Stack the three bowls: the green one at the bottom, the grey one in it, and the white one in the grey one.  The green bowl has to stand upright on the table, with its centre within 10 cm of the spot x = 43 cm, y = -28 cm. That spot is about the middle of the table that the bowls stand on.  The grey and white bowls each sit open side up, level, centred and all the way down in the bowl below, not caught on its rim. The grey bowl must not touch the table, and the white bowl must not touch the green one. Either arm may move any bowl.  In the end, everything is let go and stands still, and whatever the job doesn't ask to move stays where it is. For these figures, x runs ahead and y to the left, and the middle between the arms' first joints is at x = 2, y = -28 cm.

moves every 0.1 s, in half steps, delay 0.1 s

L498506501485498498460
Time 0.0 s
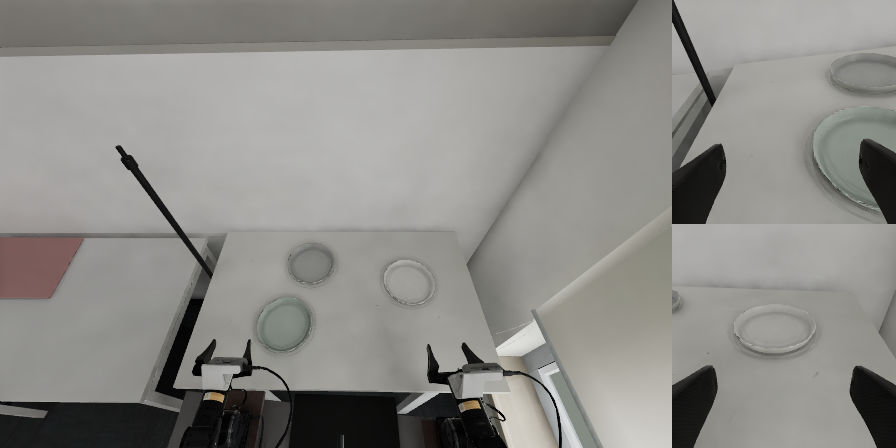C549 R568694307495525597600500505088 L420694311496529596600509502089

L495514503469494496460
L494516506459492491460
L496504509457492489468
L501500513460494485481
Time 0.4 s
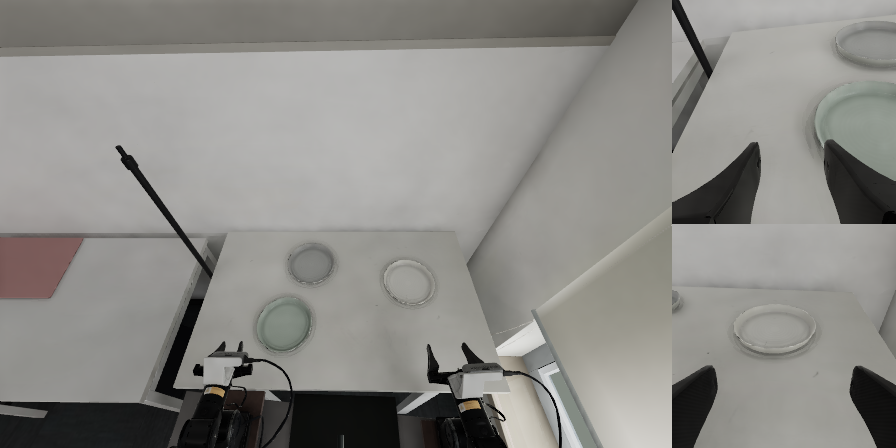C549 R568694307495525597600500505088 L419699311493546589600508503035

L504502514459494484494
L509506513458494479500
L511508514459496476500
L519512514459500474500
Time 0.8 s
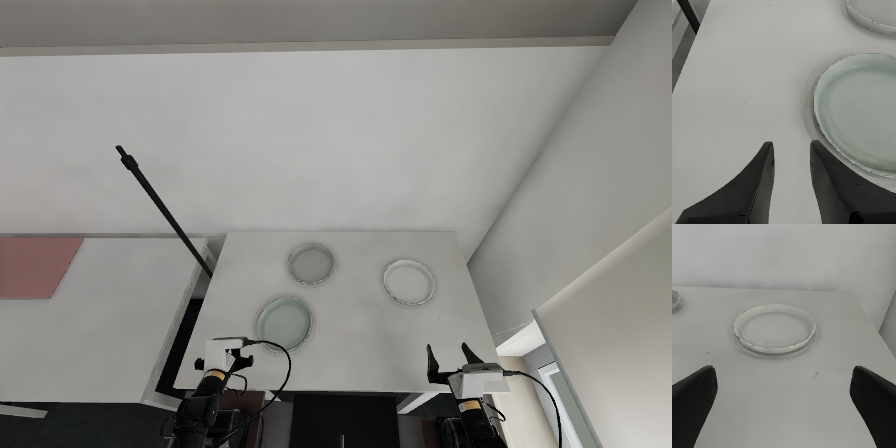C549 R568694307495525597600500505088 L420702312494567574600501507023

L524512515462502470500
L531512516462502467500
L531510516462502467500
L535510518465502463500
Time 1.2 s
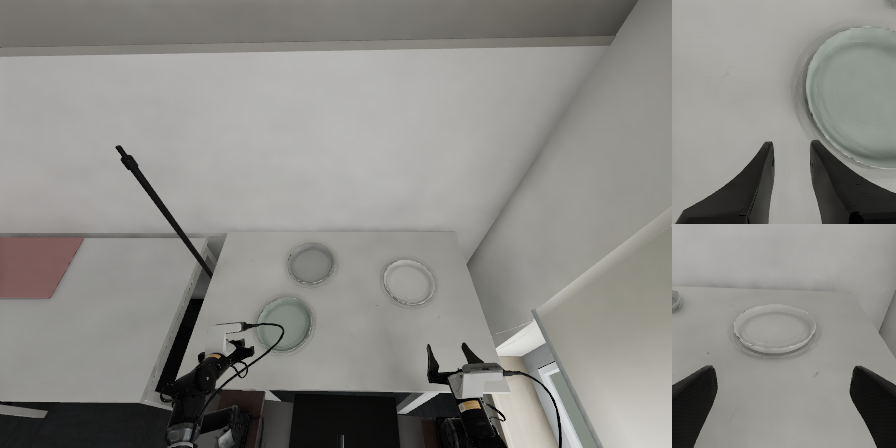C549 R568694307495525597600500505088 L421705314503582558599490509023

L536510520465502460500
L533508533469498456500
L530504543474496455500
L526498538484498463500
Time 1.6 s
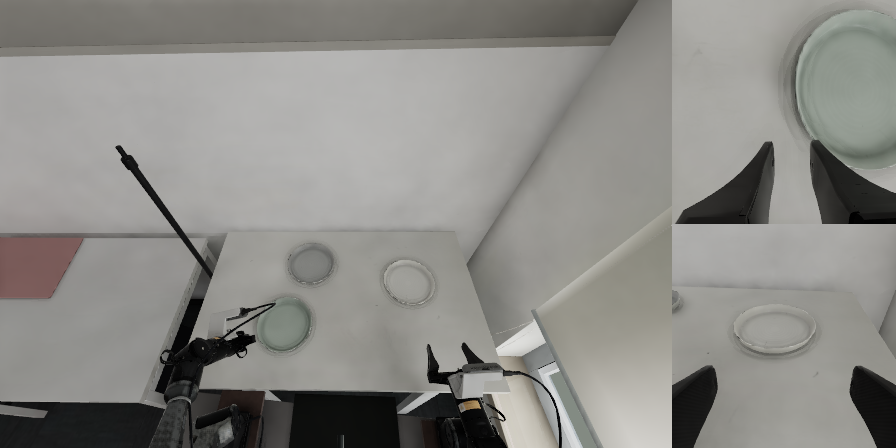C549 R568694307495525597600500505088 L423709318516589541596476514023

L522494531492498472500
L519490526495498477500
L518490524497498481500
L518488524498498482500
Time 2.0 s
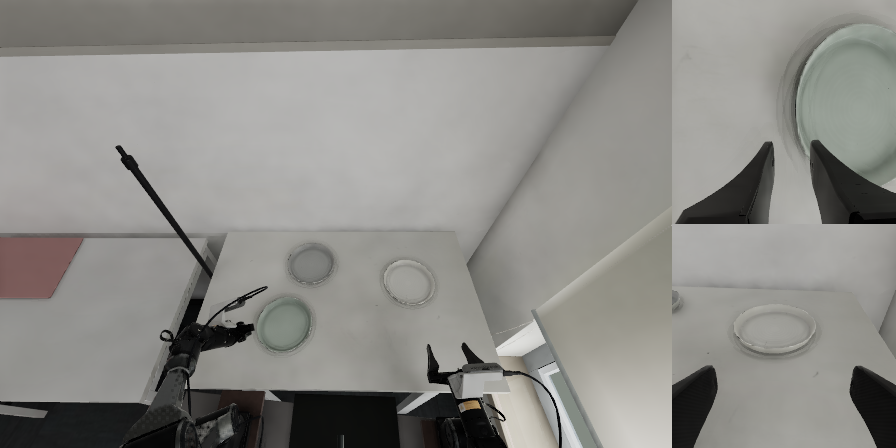C549 R568694307495525597600500505088 L423711323523590537593468520023

L517486520501500483500
L516484518502498485500
L516482518502498485500
L515482519503498486500
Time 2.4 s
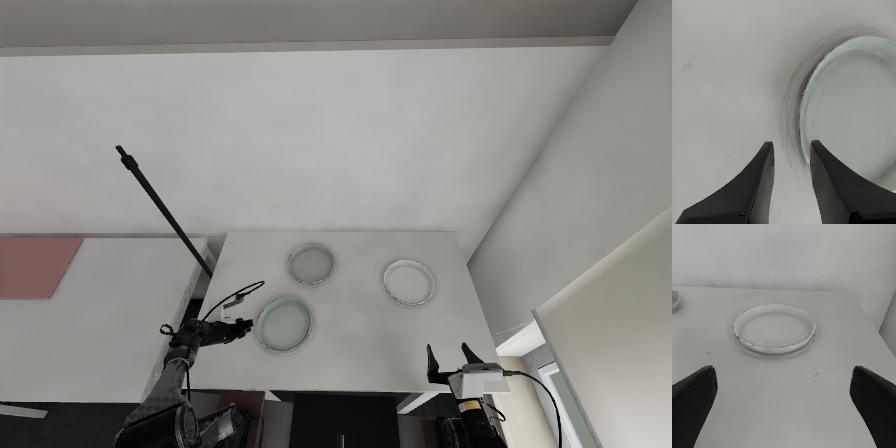C549 R568694307495525597600500505088 L421712326524590537592466522023

L516482518503500486500
L519482514503500486500
L523480509501502487500
L525478505501502487500
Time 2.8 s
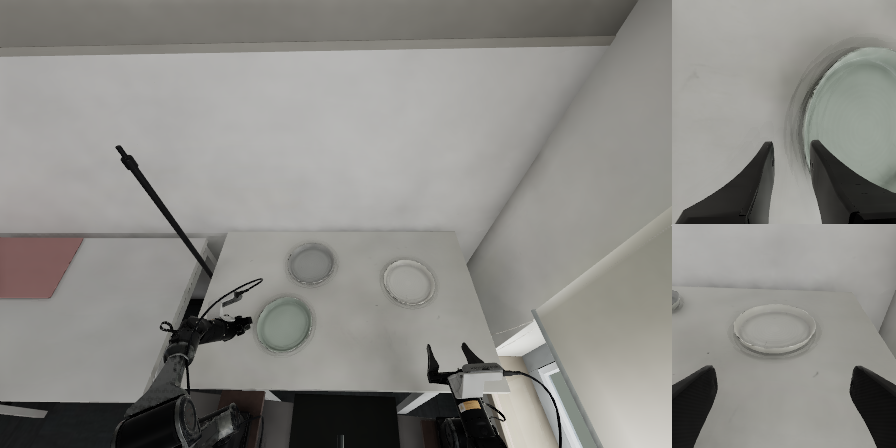C549 R568694307495525597600500505088 L420713328524590537591466523023

L525478505501502487500
L524480504501502487500
L524480504501502487500
L525480503501502487500
L525478503501502487500
L525480503500502486500
L525480503500502486500
L525478503500502486500
L527478502501502487500
L527478502501502487500
L527478502500502486500
L526478500501502487500
L526478500501502487500
L526480500501502487500
L524480501501502487500
L524478501501502487500
L526478500500502486500
L527480502500502486500
L527480502501502487500
L527478502501504487500
L526478500500502486500
L526478500500502486500
L527478502500502486500
L527480502500502486500
L527478502500504486500
L527478502500504486500
L529478501500504486500
L528480499500504486500
L528480499500504486500
L528480499500504486500
L531480499500504486500
L531480499500504486500
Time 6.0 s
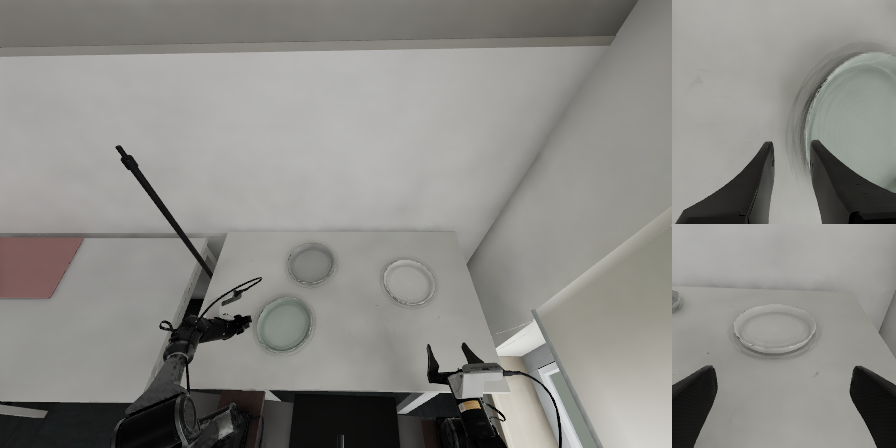C549 R568694307495525597600500505088 L420712329524589538591466524023

L526482500501504487500
L525482498500504488500
L525484498500504488500
L519486497499502491500
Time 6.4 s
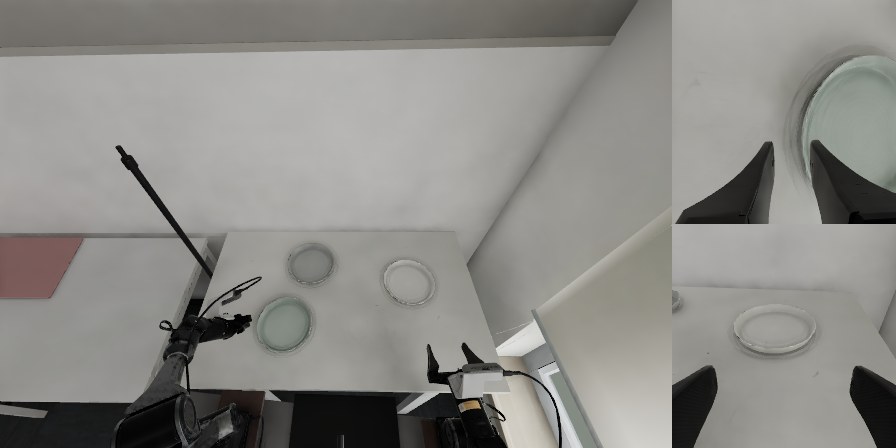C549 R568694307495525597600500505088 L420712329524589539591465524023

L515490498500502496500
L515490498498502494500
L518490495500502493500
L519488497500502493500
L519488497500502493500
L521488496499502491500
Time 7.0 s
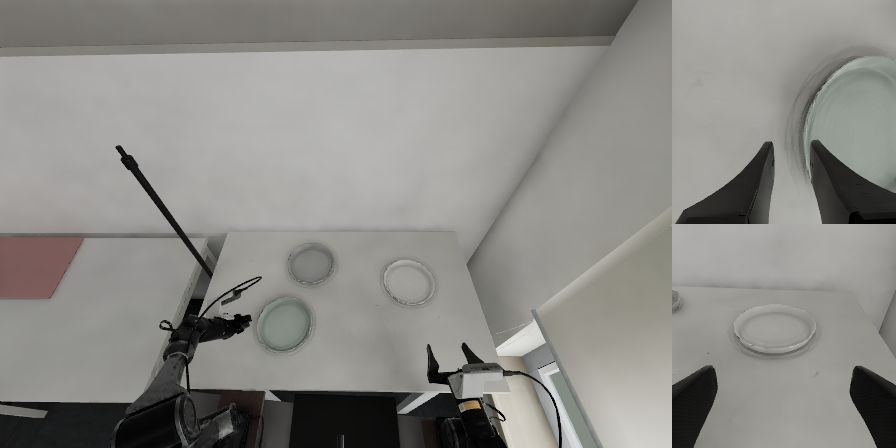C549 R568694307495525597600500505088 L419712329523589539591466524023

L521488496499504491500
L521488496500504493500
L521488496500504493500
L521488496499504491500
L521488496499504491500
L520488494499504491500
L520488494499504491500
L521488496499504491500
L521488496500504493500
L520488494499504491500
L520488494499504491500
L521488496499504491500
L521488496500504493500
L520488494499504491500
L521488496499504491500
L521488496499504491500
L521488496499504491500
L520488494500504493500
L521488496499504491500
L517490496500502493500
L517490496500502493500
L517490496500502493500
L518490498500502493500
L517490496500502493500
L515490498500502493500
L515492498
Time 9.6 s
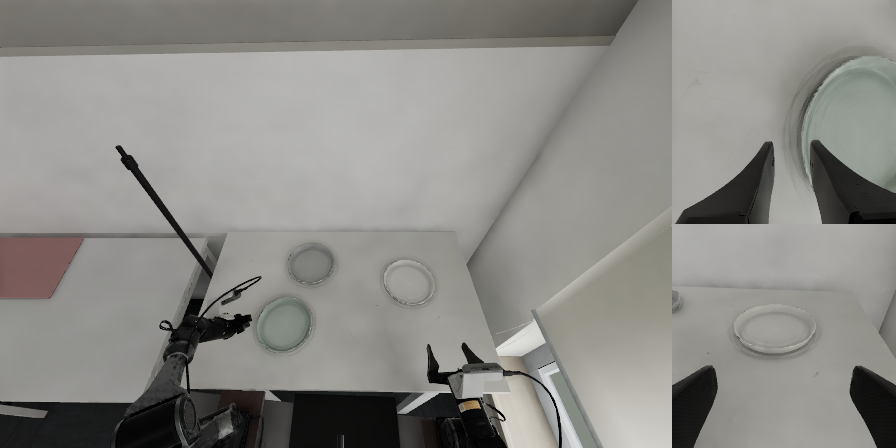C549 R568694307495525597600500505088 L420712329524589539590465524023

L513492499
L513492499
L512492497
L512492497
L512492497
L512492497
L512492497
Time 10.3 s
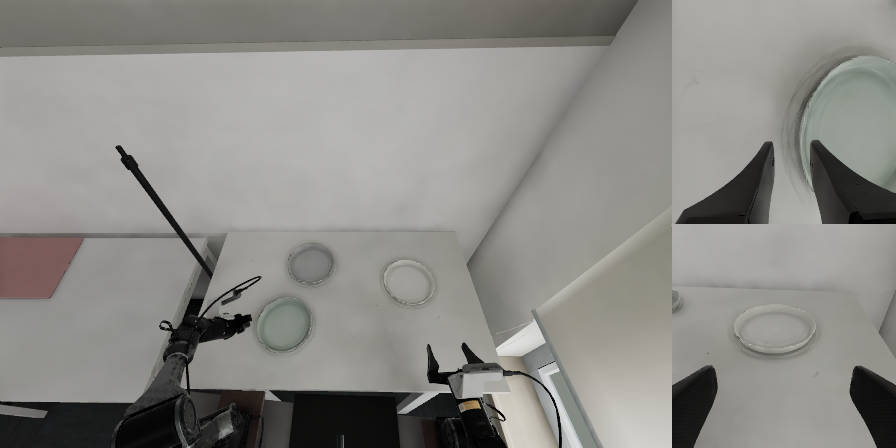C549 R568694307495525597600500505088 L420712329525589539590464524023

L509494499
L506496501
hold
hold
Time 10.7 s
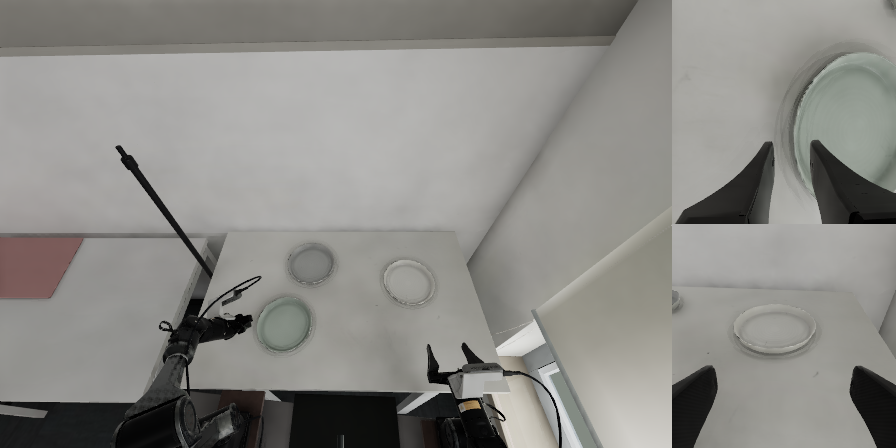C549 R568694307495525597600500505088 L422711328526588538590463524023

hold
L511518502
L524536504
L528556503499502498500
L525568505
L519562504
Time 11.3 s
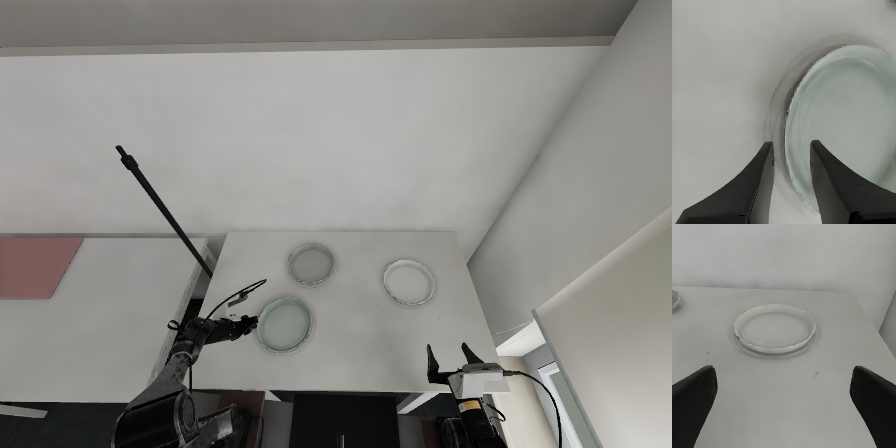C549 R568694307495525597600500505088 L426716329529588538589461522023

L515552505
L510536501
L505526497
L504520495
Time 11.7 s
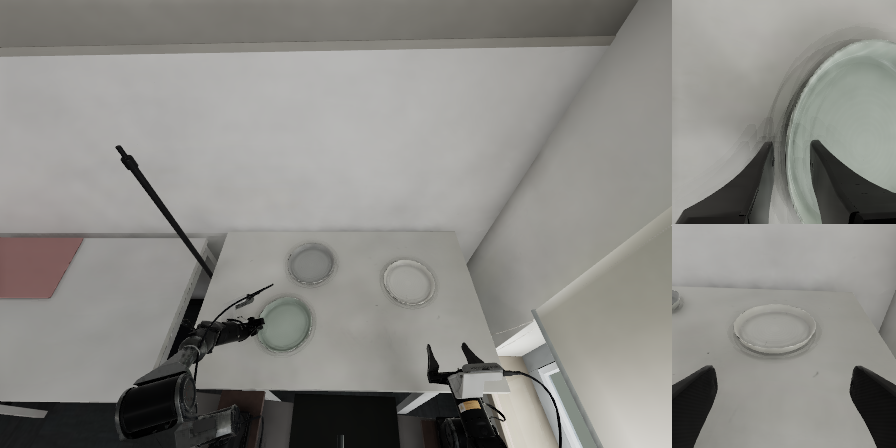C549 R568694307495525597600500505088 L428723331528588540589461523023

L505520492
L506518491
L506518491
L504516491
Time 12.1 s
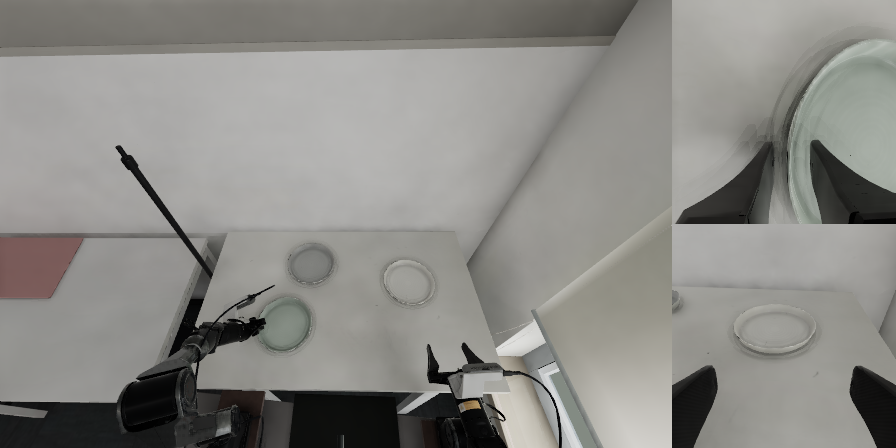C549 R568694307495525597600500505088 L428724331527587540589461523023

L504512491
L502510489496504500478
L502510489496504500478
L502510489496504500492
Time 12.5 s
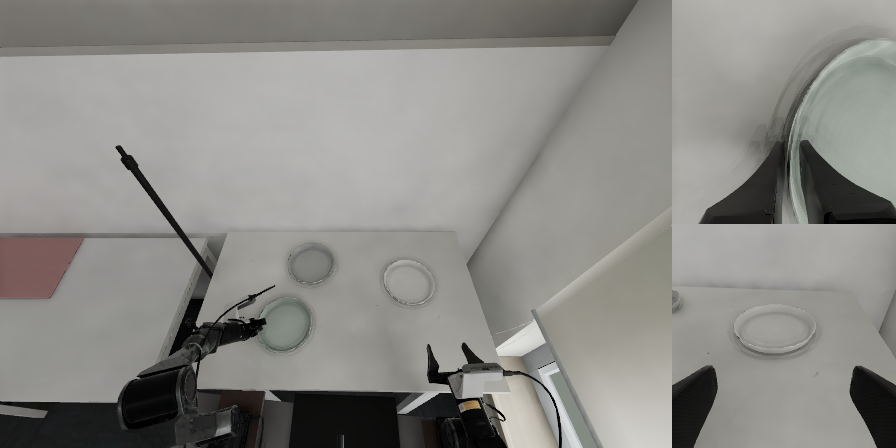C549 R568694307495525597600500505088 L428725331527587540589462523006

L502510489
L502508489
L502508489
L502490489
L502472489
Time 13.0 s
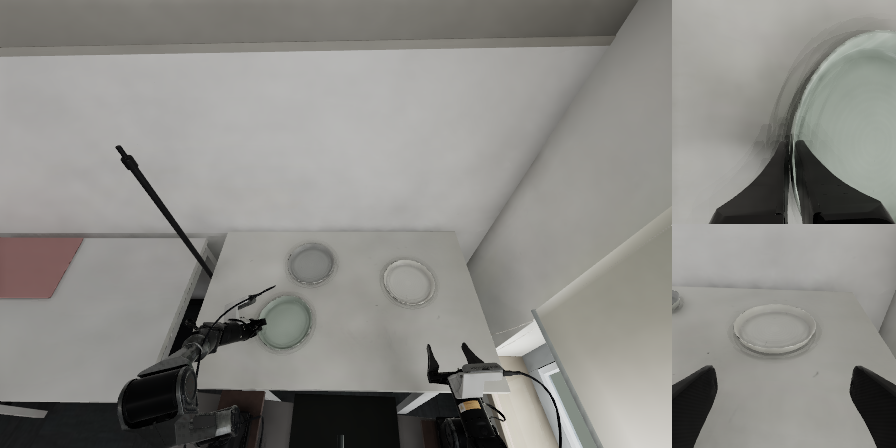C549 R568694307495525597600500505088 L428725331527588540590462523003

L510456494497508499498
L520444501498512497498
L530448507498512497498
L539456509497512499498
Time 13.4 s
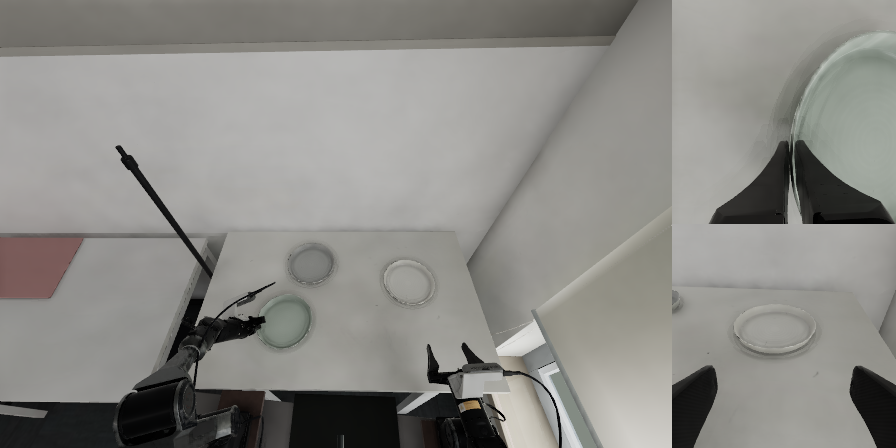C549 R568694307495525597600500505088 L429719331528588538590462520003

L533470507497508499499
L524478508
L517484508500504500499
L510486508
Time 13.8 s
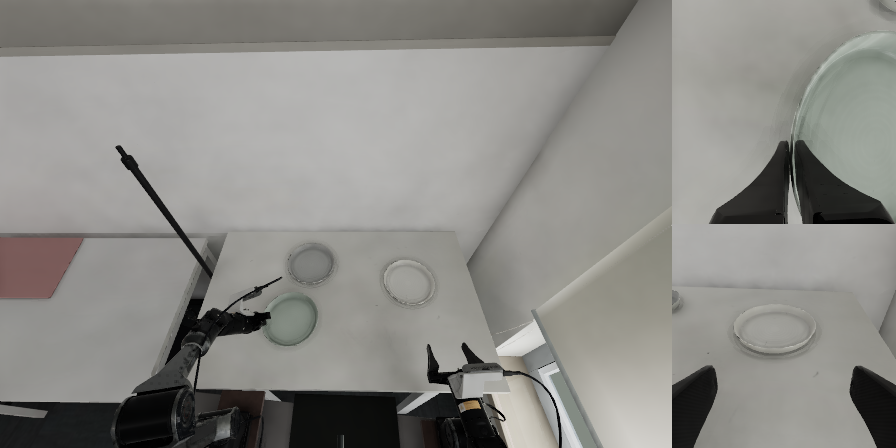C549 R568694307495525597600500505088 L434715332531588535591462516003

L506490506
L500492504
L500494504
L500494504
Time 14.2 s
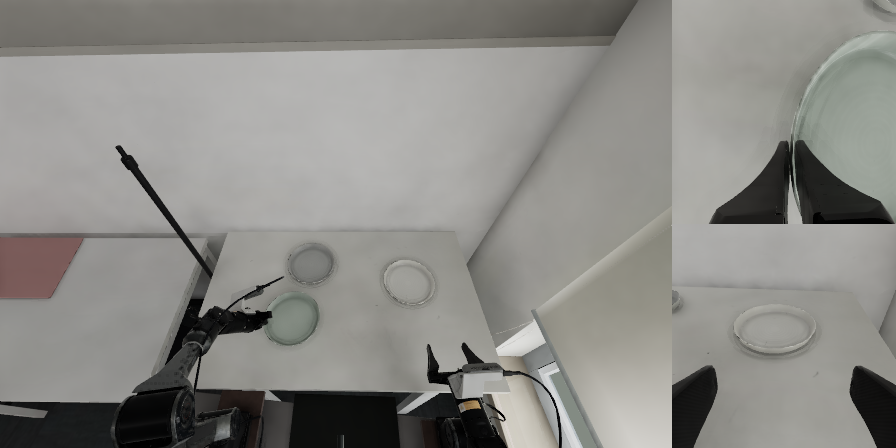C549 R568694307495525597600500505088 L435714333531588534591462515003

L500492504
L500492504
L499494506
L499494506
L499494506
L499492506
L499494506
L499494503
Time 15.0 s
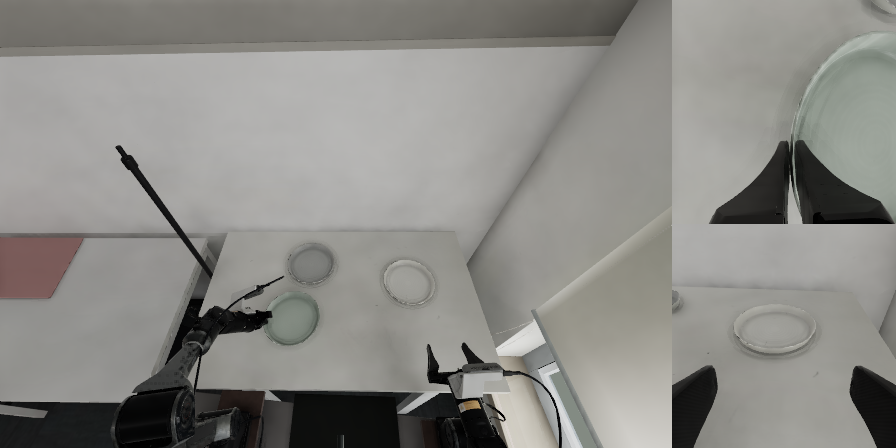C549 R568694307495525597600500505088 L435714333531588535591462515003

L499496503
L499496503
L499496503
L498496501
L498496501
L499496503
L499496503
L499496503
L500496500
L500496500
L517492508503502501499
L535488518503506501499
L556486528503510501499
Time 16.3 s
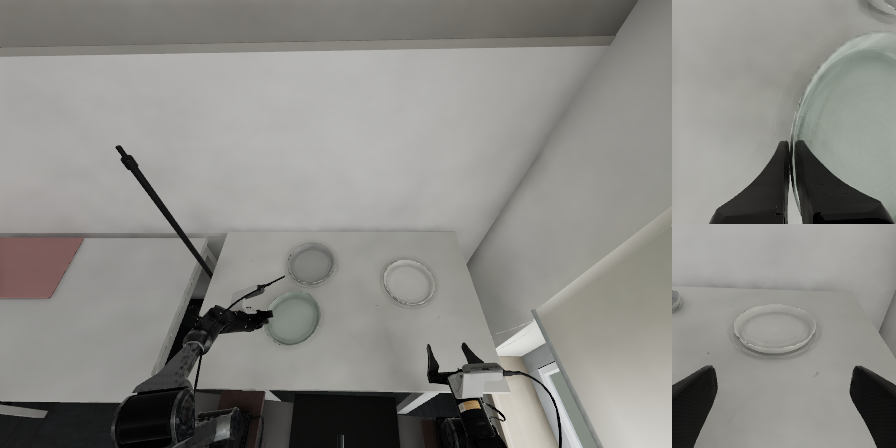C549 R568694307495525597600500505088 L437713333532588534591462514003

L569488537500512500499
L553496530500510500499
L552498533501508502499
L560498538504510502499
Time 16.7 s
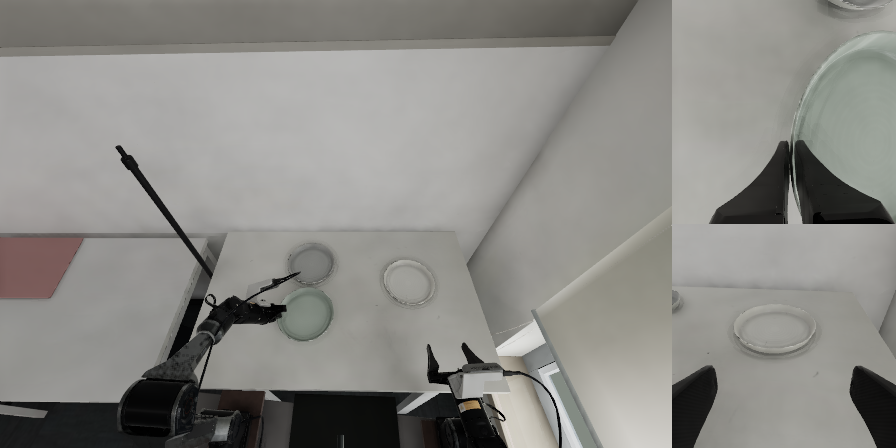C549 R568694307495525597600500505088 L448712337535588531592461507003

L555496538504508502499
L559496541506508501499
L564496545506510501499
L554494539507508500499
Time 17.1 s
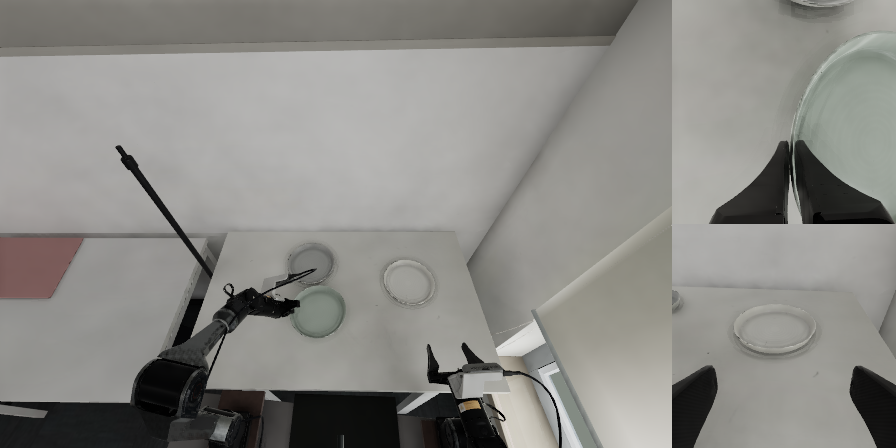C549 R568694307495525597600500505088 L458712342537589527592461501003

L548494538507508500499
L543494537508506502499
L541492535508506502499
L526490526508502502499
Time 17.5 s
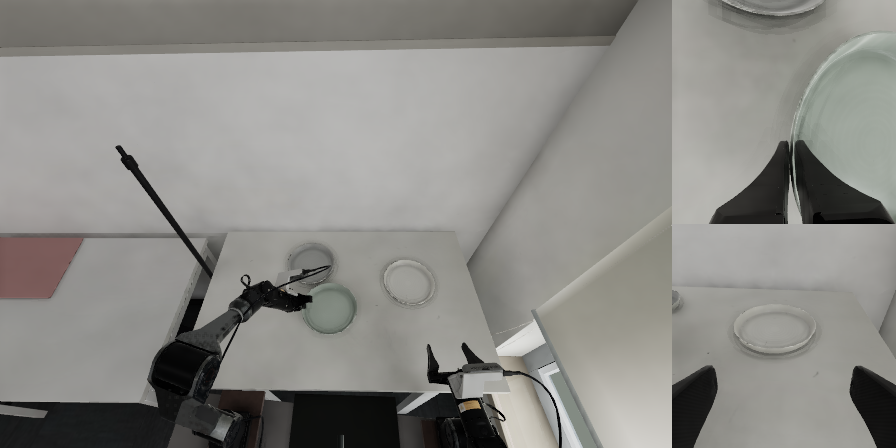C549 R568694307495525597600500505088 L467713346539589524592461496003

L521488525509502499499
L518488524509502499499
L521488525509502499499
L520486523509502499499
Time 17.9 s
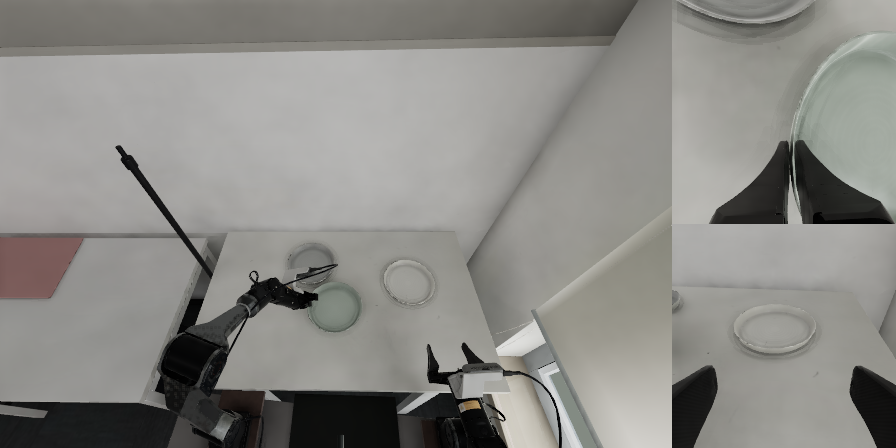C549 R568694307495525597600500505088 L471714348539589522592461494003

L516486521509502499499
L515484519509500499499
L515484519509502499499
L516484518509502499499
